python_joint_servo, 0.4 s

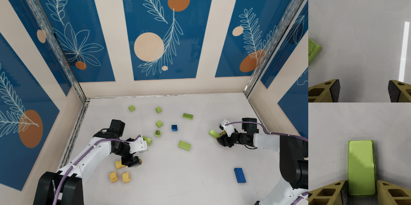R joints -9 104 50 -4 -32 -40, 398 -281 15, 52 45 -72, 65 -76 -1, 31. L joints -12 86 56 -46 31 65, 271 161 89, 9 -55 -83, -98 -17 1, 54. Camera -56 76 814, 68 0 -74, -2 -100 -3
right.servo_j([-0.161, 1.815, 0.868, -0.065, -0.562, -0.695])
right.gripper.move(0.031)
left.servo_j([-0.205, 1.501, 0.970, -0.795, 0.548, 1.139])
left.gripper.move(0.054)

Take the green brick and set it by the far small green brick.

right.servo_j([-0.124, 1.692, 0.969, -0.305, -0.577, -0.722])
right.gripper.move(0.000)
left.servo_j([-0.293, 1.711, 1.091, -0.574, 0.783, 1.079])
left.gripper.move(0.055)
